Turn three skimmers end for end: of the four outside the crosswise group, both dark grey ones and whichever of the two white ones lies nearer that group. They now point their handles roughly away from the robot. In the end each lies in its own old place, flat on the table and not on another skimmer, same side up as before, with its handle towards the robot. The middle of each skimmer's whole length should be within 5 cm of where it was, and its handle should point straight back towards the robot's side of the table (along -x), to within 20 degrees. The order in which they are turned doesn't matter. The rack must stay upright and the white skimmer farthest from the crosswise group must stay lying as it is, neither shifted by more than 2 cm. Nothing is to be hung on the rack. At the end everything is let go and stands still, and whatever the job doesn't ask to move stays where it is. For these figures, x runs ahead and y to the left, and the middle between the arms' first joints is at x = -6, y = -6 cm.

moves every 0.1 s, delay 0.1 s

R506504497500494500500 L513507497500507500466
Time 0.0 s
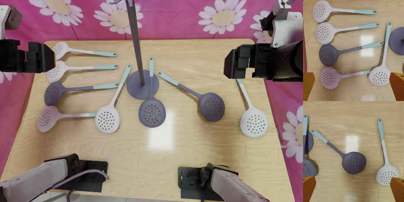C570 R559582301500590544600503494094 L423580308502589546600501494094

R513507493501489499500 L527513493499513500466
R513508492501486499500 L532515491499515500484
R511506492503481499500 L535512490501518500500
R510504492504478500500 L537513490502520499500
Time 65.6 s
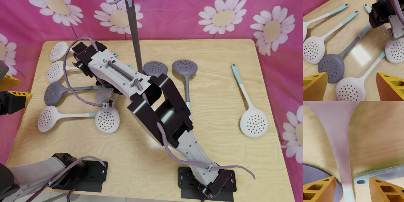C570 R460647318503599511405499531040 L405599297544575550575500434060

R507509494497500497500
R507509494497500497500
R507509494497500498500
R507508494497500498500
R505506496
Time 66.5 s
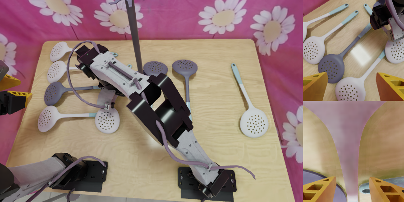C570 R461649316505600508405502531040 L405599297544575550575500434060

hold
R500499500500500500468
R500499500500500500468
R500499500500500500485
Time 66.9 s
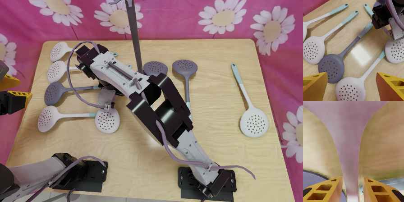C570 R461649316504600508405502531014 L405599297544575550575500434060

R500499500500500500495
R500499500500500500495
R500499500500500500495
R500499501501500500505
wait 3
R499482501
R498465502
R492449499
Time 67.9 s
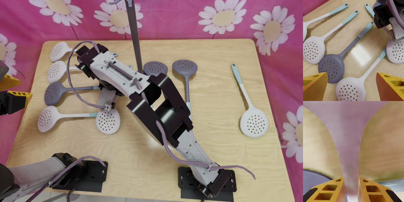C570 R463643315507600505405505531014 L405599297544575550575500434060

R487443496504500504500
R491462496503501503500
R489479499504501504500
R491491499503501503500
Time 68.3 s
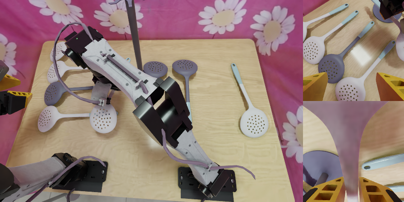C570 R462634314506600506405504530014 L405599297544575550575500434060

R493492499502501502500
R494492499
R493492500502501502500
R494493500502501502500
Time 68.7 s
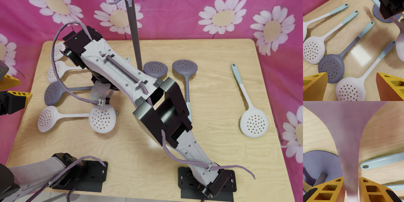C570 R461633314505600507405503531014 L405599297544575550575500434060

R496496499
R498498500
R499498501
R500498501
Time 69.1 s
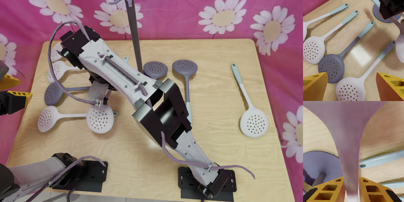C570 R460632314504600508405502531014 L405599297544575550575500434060

hold
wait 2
R494500491500508500500
R487500481500516500500
R482500473500522500500
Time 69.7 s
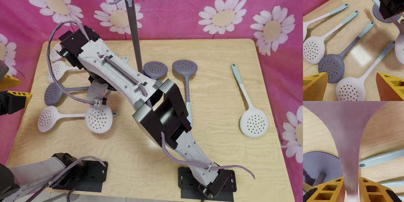C570 R459632312505600507407502536014 L405599297544575550575500434060

R479500471501526500500
R483501475501529500500
R486503479501530500500
R490507482500531499500
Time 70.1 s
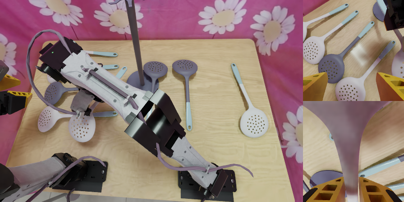C570 R451629301505600507420500560014 L405599297544575550575500434060

R493508483500531498500
R496508486500530498500
R498508489500530499500
R501507492500530499500
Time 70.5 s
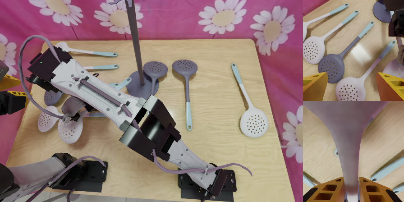C570 R450630296507600505438501578014 L405599297544575550575500434060

R504507494500530499500
R506507494499529498500
R508507493498529498500
R508505494499529498500
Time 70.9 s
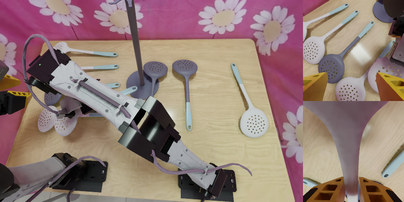C570 R450631296509600504462499593014 L405599297544575550575500434060

R509504494498529499500
R509502495498529500500
R510501496498529500500
R510497498499529501500
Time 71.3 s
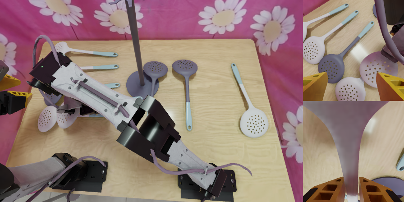C570 R452633294512599501488501599014 L405599297544575550575500434060

R509494500499529502500
R510492501500530502500
R510490503500530502500
R510491503500530502500
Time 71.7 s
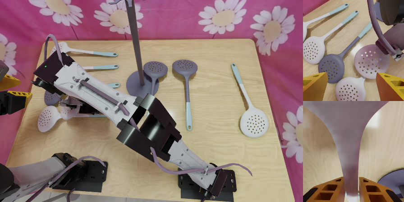C570 R454634294513599498516500599014 L405599297544575550575500434060

R508491503500530503500
R508491503500530502500
R509491502500530502500
R507491504500530502500
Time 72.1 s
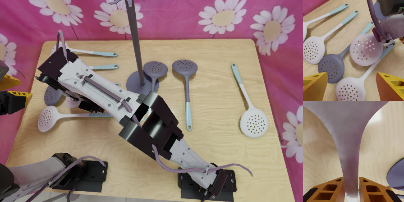C570 R455634296511599495542499591014 L405599297544575550575500434060

R508491504500530502500
R507491505500530503500
R506491505500529503500
R507491504500529502500
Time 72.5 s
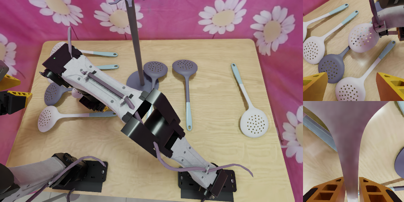C570 R457634297510599493566499575014 L405599297544575550575500434060

R506492504500529502500
R505492505500530502500
R505493505500530502500
R505493506501530502500
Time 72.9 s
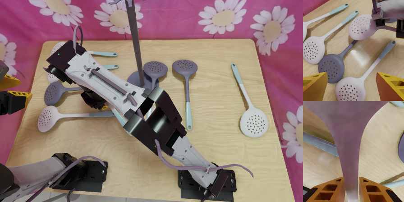C570 R458634298508599490586498551014 L405599297544575550575500434060

R505494506501530502500
R505497505501530502500
R505499505501530502500
R505504505501529502500
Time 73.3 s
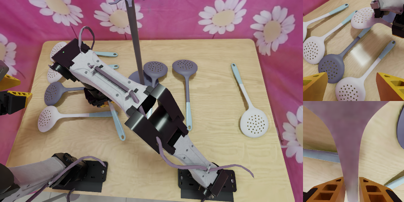C570 R458636299505599490597498526014 L405599297544575550575500434060

R504507504501528502500
R505505503500522501500
R505503502500517501500
R504502502501514502500
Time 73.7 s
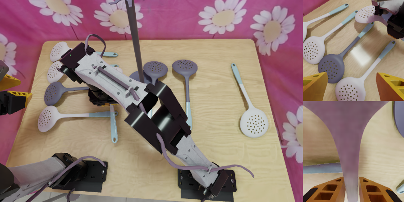C570 R459641300503599489600498506014 L405599297544575550575500434060

R504503502501512502500
R505501502501511501500
R504500502501510502500
R504500503501509502500
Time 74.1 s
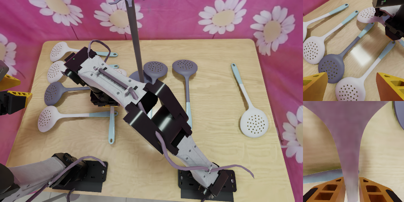C570 R459644299502599489600497497014 L405599297544575550575500434060

R505500503501509502500
R505497503501507502500
R505494503501505501500
R504492503501503502500
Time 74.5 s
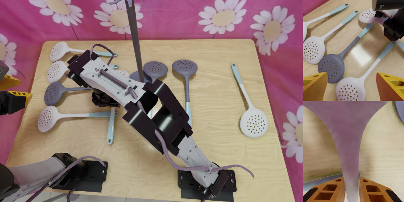C570 R459646299502599489600497491014 L405599297544575550575500434060

R503491503501502502500
R503491503
R503491503502502502500
R503492503
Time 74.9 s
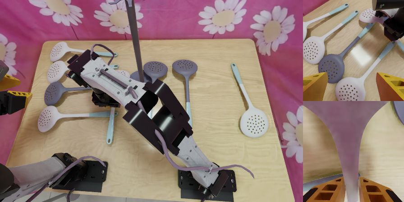C570 R459644300501599489599498490014 L405599297544575550575500434060

R502495502
hold
R501503500
R501503500
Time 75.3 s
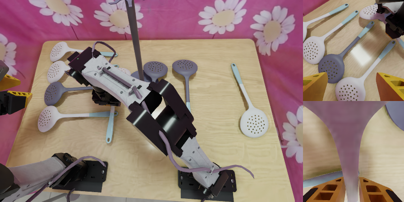C570 R460643300500600490599499489014 L405599297544575550575500434060

hold
hold
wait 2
R500505500499499500500
R501509500
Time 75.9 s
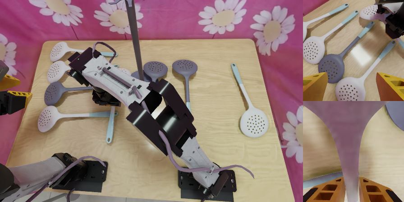C570 R460644300499600490599499489014 L405599297544575550575500434060

R501511500499498500500
R502511500499497499500
R500510501
R499512501
